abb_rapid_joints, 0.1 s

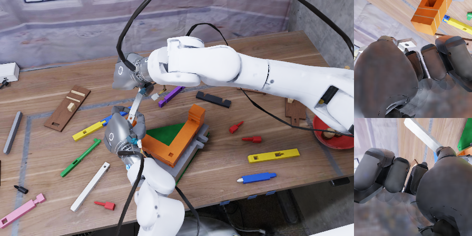R joints 13 -31 -72 -109 -46 4 57, 570 87 276, 44 -23 -87, -59 -80 -9, 29, tips -31 -138 248, -31 -178 250, -8 -135 151, 11 -139 143, 32 -146 135. L joints 65 5 34 -127 38 60 22, 552 109 201, 76 -42 -50, 49 87 2, 15, tips -19 155 237, -19 177 238, 0 141 147, 18 145 139, 35 150 128. Camera 48 86 883, 55 -12 -83, -21 -98 0
T_ROB_R: MoveAbsJ [13.4,-30.8,-71.9,-109.2,-46.0,3.8,56.8], vmax, fine, tool0;
T_ROB_R: g_MoveTo 29.2;
T_ROB_R: Set_thumb [-31.4,-138.2,247.6];
T_ROB_R: Set_index [-30.7,-178.3,249.9];
T_ROB_R: Set_middle [-8.3,-134.8,151.3];
T_ROB_R: Set_ring [11.0,-138.5,142.9];
T_ROB_R: Set_little [32.3,-146.0,135.2];
T_ROB_L: MoveAbsJ [65.5,5.2,33.7,-127.2,38.4,59.8,22.2], vmax, fine, tool0;
T_ROB_L: g_MoveTo 15.0;
T_ROB_L: Set_thumb [-19.4,154.6,237.2];
T_ROB_L: Set_index [-19.1,177.3,237.9];
T_ROB_L: Set_middle [0.2,141.2,146.5];
T_ROB_L: Set_ring [17.9,144.5,138.5];
T_ROB_L: Set_little [35.4,150.0,128.3];

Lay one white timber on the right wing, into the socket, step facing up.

T_ROB_R: MoveAbsJ [13.5,-30.5,-71.9,-109.1,-46.1,3.7,57.0], vmax, fine, tool0;
T_ROB_R: g_MoveTo 30.4;
T_ROB_L: MoveAbsJ [67.4,4.9,33.2,-127.9,39.4,58.9,21.5], vmax, fine, tool0;
T_ROB_L: g_MoveTo 0.0;
T_ROB_L: Set_thumb [-19.4,154.5,237.3];
